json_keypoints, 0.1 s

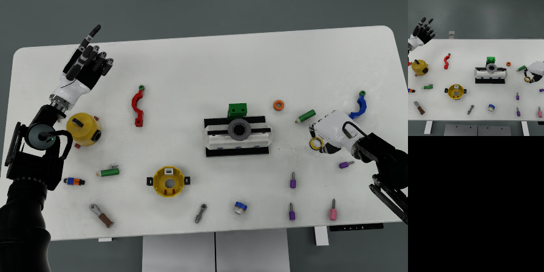R 429 -276 30, -14 32 -94, 92 39 -1, 35, tips -42 123 189, -44 176 205, -49 122 151, -69 128 142, -89 134 133. L 608 266 259, 52 -45 73, 83 6 -55, 103, tips 35 64 194, 36 194 203, 44 111 155, 65 115 148, 87 119 142. Camera 158 27 959, 30 0 -95, 0 -100 0
{"right": {"points": [446.5, -313.5, 142.2, 404.4, -286.4, 29.9, 454.5, -264.9, 29.5], "thumb": [-42.0, 122.5, 188.6], "index": [-44.2, 175.6, 205.0], "middle": [-49.2, 121.8, 151.4], "ring": [-68.9, 128.0, 141.6], "little": [-88.7, 134.4, 132.7]}, "left": {"points": [546.3, 319.9, 171.4, 659.6, 270.2, 225.2, 557.2, 262.5, 292.9], "thumb": [35.1, 64.1, 193.9], "index": [36.3, 193.8, 203.2], "middle": [43.8, 111.4, 154.9], "ring": [65.5, 115.3, 148.4], "little": [87.0, 118.6, 142.2]}}

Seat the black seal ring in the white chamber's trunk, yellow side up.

{"right": {"points": [446.7, -315.3, 156.0, 421.0, -281.5, 43.3, 439.5, -273.7, 43.2], "thumb": [-42.0, 122.4, 188.6]}}
